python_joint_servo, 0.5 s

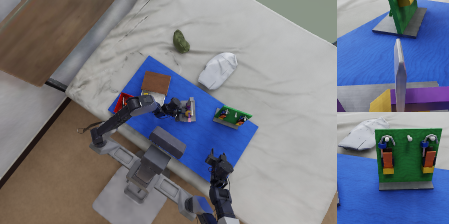R joints 22 59 -28 -10 -13 -2, 291 -276 258, 68 13 -72, 19 -98 0, 60. L joints -35 130 -70 -37 -10 28, 412 -19 66, 41 -66 -63, -85 -53 0, 44. Camera 208 -14 1204, 13 9 -99, 55 -83 -1
right.servo_j([0.381, 1.036, -0.485, -0.176, -0.230, -0.035])
right.gripper.move(0.060)
left.servo_j([-0.609, 2.263, -1.223, -0.652, -0.169, 0.491])
left.gripper.move(0.044)

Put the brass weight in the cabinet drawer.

left.servo_j([-0.486, 2.159, -1.094, -0.677, -0.284, 0.539])
left.gripper.move(0.000)
